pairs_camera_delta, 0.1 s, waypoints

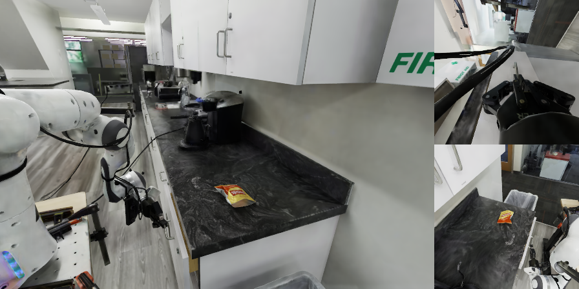R -223 332 879, 67 27 -69, -6 95 31, 10. Camera 707, 2 -93 -36

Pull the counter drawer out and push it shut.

position x=-70 y=+10 z=-22 rotation rx=+1.8 ry=-0.7 rz=+0.9 grip=-10
